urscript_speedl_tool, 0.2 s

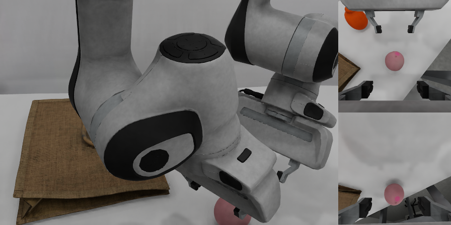R 170 420 503, -38 83 -41, 73 -1 -69, 76. L 76 400 403, 19 96 20, 73 0 -69, 76. Camera 516, 0 52 86, 100 0 0

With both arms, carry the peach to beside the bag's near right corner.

halt
